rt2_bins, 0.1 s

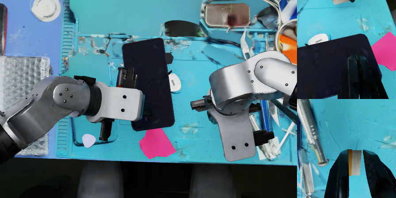R 164 -116 28, -21 -5 -98, -22 97 0, 18. L 173 15 38, -10 -76 -64, -99 13 1, 0. Camera 146 1 715, 7 2 -100, 0 -100 -2

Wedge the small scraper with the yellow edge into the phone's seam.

0 131 130 132 129 129 114 240 128 128 128 128 128 128 255
